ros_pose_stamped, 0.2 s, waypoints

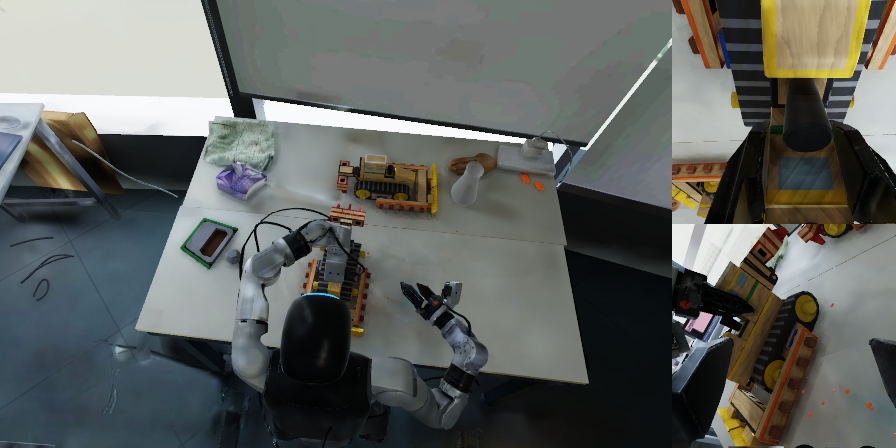R 260 -210 113, 78 61 -16, 31 -59 -74, 81. L 344 -21 112, 27 -3 -96, 12 99 0, 31. Camera -153 -39 1107, 51 3 -86, 7 -100 0
right_pose: {position: {x: 0.2597, y: -0.2096, z: 0.1128}, orientation: {x: -0.759, y: 0.072, z: -0.468, w: 0.446}}
right_gripper: {position: 0.0810}
left_pose: {position: {x: 0.3440, y: -0.0209, z: 0.1120}, orientation: {x: 0.058, y: 0.988, z: -0.009, w: 0.139}}
left_gripper: {position: 0.0314}

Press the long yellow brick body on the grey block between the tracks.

right_pose: {position: {x: 0.2595, y: -0.2097, z: 0.1127}, orientation: {x: -0.759, y: 0.072, z: -0.468, w: 0.446}}
right_gripper: {position: 0.0821}
left_pose: {position: {x: 0.3436, y: -0.0149, z: 0.1058}, orientation: {x: 0.057, y: 0.989, z: 0.001, w: 0.133}}
left_gripper: {position: 0.0000}
